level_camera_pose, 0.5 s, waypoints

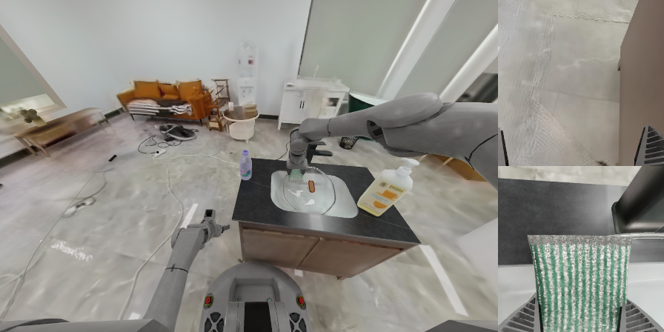R 284 615 629, 24 92 32, 96 -18 -20, 70. L -184 823 395, 3 86 51, 100 -3 -2, 119. Base. Camera 640, 0 66 75, 100 0 0
R571654407524592532596482480070 L454706349503586551600497498119 B500500500

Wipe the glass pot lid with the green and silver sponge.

R571654407524592532596482480067 L454705349
